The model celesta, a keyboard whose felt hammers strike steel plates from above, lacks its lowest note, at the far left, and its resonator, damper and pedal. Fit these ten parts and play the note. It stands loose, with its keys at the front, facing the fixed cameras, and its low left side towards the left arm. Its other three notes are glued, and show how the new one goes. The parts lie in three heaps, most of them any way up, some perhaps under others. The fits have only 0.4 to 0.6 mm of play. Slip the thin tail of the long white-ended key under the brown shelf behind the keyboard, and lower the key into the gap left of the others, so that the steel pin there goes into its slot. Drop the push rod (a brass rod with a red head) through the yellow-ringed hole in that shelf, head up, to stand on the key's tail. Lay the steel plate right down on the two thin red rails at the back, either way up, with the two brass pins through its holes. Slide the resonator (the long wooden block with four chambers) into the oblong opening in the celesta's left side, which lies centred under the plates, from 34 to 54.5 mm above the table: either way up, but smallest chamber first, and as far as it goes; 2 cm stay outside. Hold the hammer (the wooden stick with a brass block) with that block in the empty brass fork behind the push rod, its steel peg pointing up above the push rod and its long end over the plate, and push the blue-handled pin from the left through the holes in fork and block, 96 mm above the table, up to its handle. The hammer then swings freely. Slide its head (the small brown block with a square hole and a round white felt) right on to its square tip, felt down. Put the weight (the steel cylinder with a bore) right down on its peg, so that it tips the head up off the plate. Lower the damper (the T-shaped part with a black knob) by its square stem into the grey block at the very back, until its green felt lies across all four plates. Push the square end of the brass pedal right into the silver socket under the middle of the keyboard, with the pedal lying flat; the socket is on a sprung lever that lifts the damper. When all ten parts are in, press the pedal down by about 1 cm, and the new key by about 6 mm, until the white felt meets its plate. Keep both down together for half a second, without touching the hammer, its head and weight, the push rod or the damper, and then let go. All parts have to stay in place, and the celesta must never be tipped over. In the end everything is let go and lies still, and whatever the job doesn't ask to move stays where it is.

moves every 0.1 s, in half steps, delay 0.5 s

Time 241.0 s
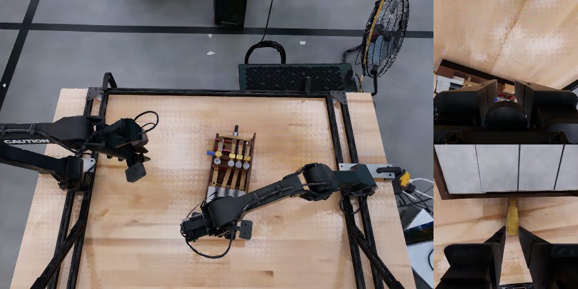C566 R508757291502600500599498486020 L452725341548586517464502593021

R501500508
R503502510
R500500510
R500500510
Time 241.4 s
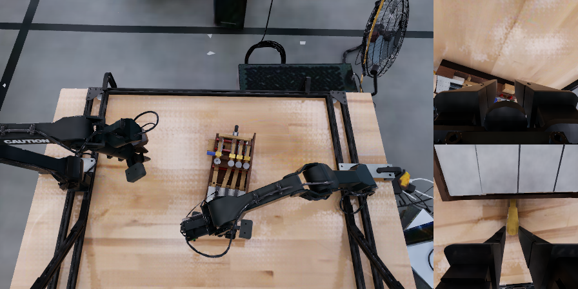C566 R508757291502600500599499486020 L452725341548586517464502593021

R503500510
R503500510
R500500510
R502502511
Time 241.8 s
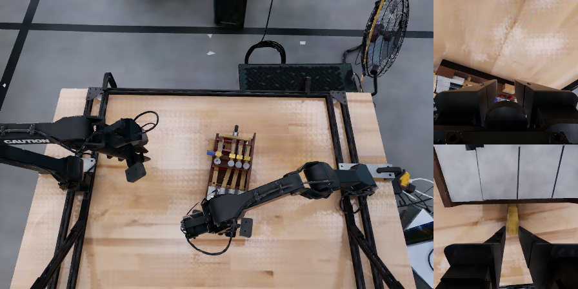C566 R508757293502600500599498486020 L452725341548586517464502593021

R501502506
hold
R500502500
R501500498
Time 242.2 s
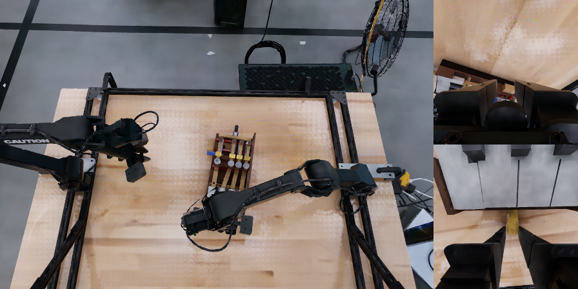C566 R508757295502600500599498486020 L452725341548586517464502593021

hold
hold
hold
hold
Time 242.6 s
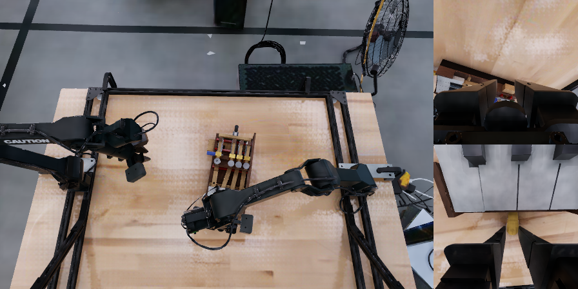C566 R508757295501600500599499486020 L452725341548586517464502593021

R499500502501502498514
R500500500501502498508
R498500499500500500506
hold
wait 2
